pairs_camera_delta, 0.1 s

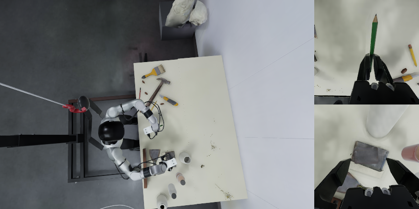R 93 426 1236, 44 -3 90, 41 90 -16, 81. L -16 186 1284, -2 19 98, -34 -92 17, 7. Camera 1360, 1 -19 -98

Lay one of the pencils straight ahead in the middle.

R: position x=+0 y=+0 z=+0 grip=+1 | L: position x=+6 y=-11 z=+8 rotation rx=+0.3 ry=+1.9 rz=+10.3 grip=-7
